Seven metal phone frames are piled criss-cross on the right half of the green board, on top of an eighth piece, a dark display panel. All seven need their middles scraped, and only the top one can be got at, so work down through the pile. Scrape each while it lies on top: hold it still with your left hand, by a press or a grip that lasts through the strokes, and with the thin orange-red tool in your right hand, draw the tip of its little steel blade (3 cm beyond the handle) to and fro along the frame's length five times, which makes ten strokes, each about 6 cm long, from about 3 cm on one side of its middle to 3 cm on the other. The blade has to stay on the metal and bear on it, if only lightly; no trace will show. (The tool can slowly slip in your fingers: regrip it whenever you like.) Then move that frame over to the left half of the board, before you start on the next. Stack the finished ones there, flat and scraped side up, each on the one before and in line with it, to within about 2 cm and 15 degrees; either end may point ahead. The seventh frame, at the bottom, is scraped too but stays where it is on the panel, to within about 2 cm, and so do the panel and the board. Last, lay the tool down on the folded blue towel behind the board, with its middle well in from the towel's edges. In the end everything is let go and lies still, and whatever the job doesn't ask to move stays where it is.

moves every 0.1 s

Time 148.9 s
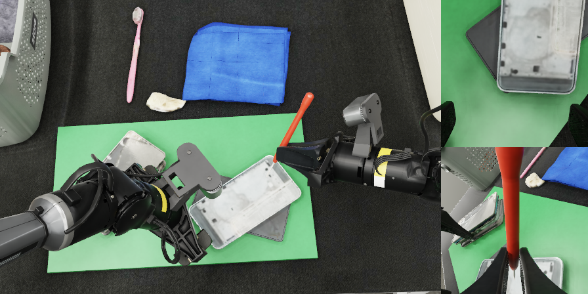C567 R516691329412532534547565560010 L482702306525595517558499419096

R514508497499511499491 L544507499502507499500
R509504498500507500491 L527502501502503499500
R505502498500504500491 L515497503
R502501498 L508495503
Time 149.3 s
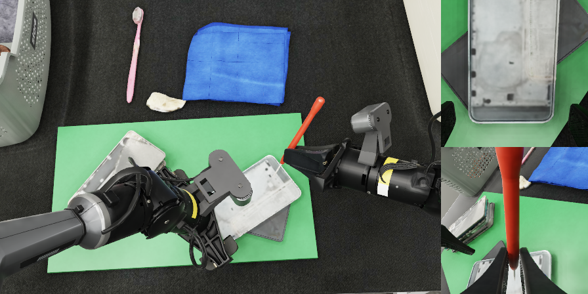C567 R519693329415533540551565556010 L490704305526595516555499417096

R502501497 L506494503
R501501497 L506495503
R501501497 L506495503
R501500498 L504496502
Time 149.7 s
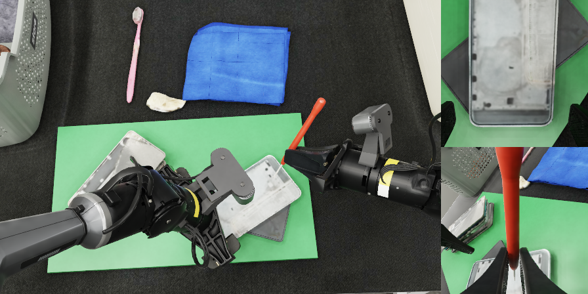C567 R519693329415533541552565555010 L490704306526595517555500417096

L502497501
hold
hold
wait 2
R497505498 L500505501
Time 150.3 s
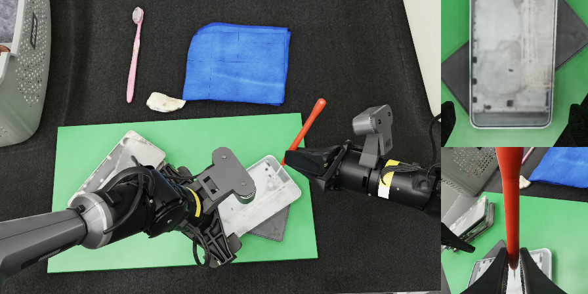C567 R519693328415533541552565556010 L491703306527595518555500417096

R494508496 L500510501
R494508496 L500510501
R493510495 L500511501
R493511494 L499512500
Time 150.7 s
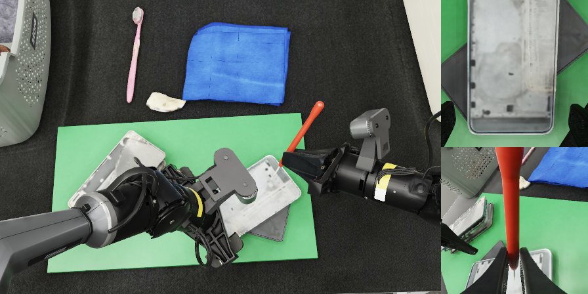C567 R518694328415532542552564556010 L492705307527595518555500417096

R492511494 L498513500
R492511494 L497513499
R494508496 L496513499
R496506497 L496513499
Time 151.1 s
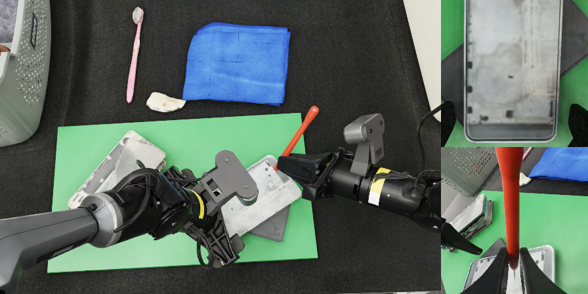C567 R516696327415532542552564556010 L492708307527594518555500417096

R498505497 L496510499
R498505497 L496508499
R498505497 L496506499
R498504497 L496505499
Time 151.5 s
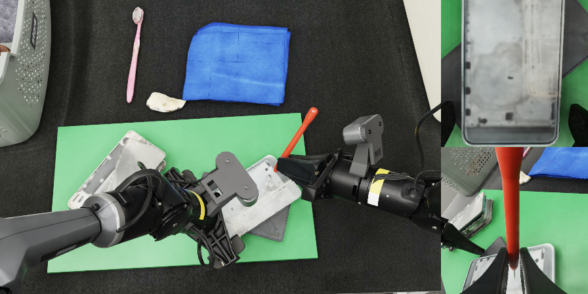C567 R516696327415532542552565556010 L492709307527594518555500417096

R498502498 L495505498
L496505498
L496504499
L498502500
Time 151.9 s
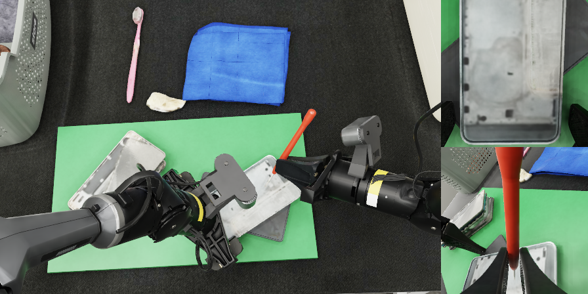C567 R516697326415532541552565556010 L491710306527595518555500416096

hold
hold
hold
hold
R500507499 L500500500500501500472
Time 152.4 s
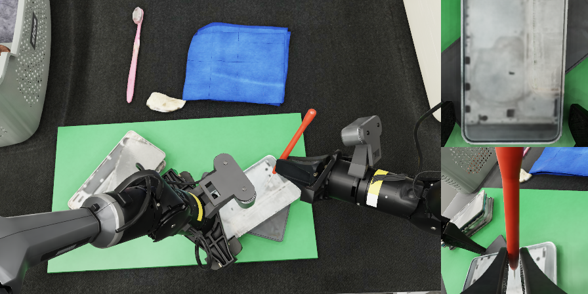C567 R516697326415533541552565555010 L491710307527595518555500416090

R499512499 L500500500500501500472
R499510499 L500500500500501500485
R499504500 L500500500500500500485
R500504499 L500500500500500500485
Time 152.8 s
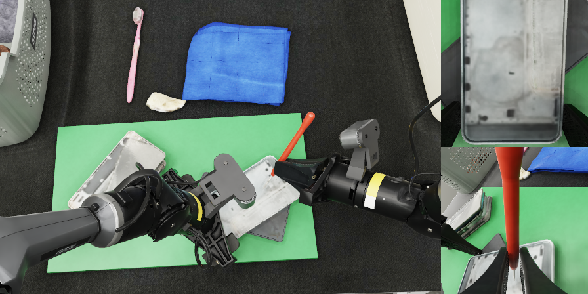C567 R515699326415531542551566555010 L491710307527595518554500416084

R500503499
R500504499
R501504499
R501503500
R501503499
R501503499
R501503500
R501503500
R501503500
R501502500
R501502500
R501502500
R501502500
R501502500
R501502500
R488502492
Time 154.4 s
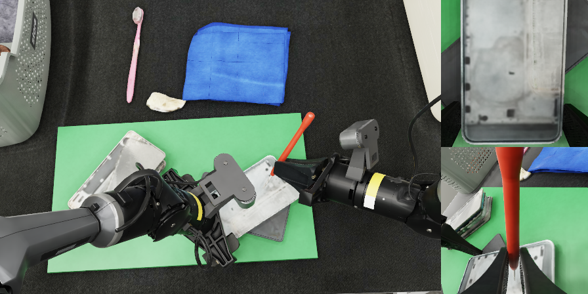C567 R515699326415531542551565556009 L491710307527595518554500416084

R475502483
R474502482
R471501479
R468502476
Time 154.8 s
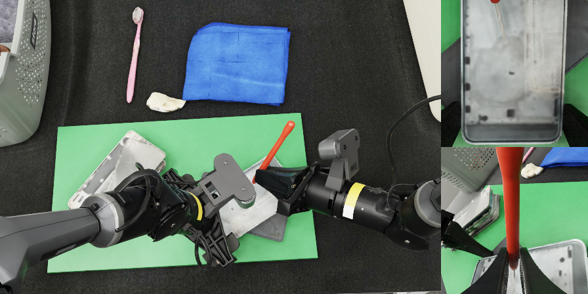C567 R506699322415531543552565556009 L491710307527595518554500416084

R472502478
R497502494
R520501509
R524501511
